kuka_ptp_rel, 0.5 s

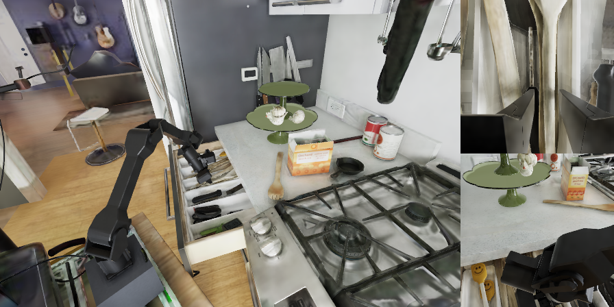R joints 34 147 104 -41 22 55, 441 215 -103, 29 -26 -92, -40 -91 13, 22. Camera 46 -485 544, 51 67 -54, 76 -65 -9

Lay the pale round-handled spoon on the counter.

PTP_REL {A1 0.00, A2 0.54, A3 -0.23, A4 0.80, A5 0.00, A6 0.00}
GRIP(23.1)
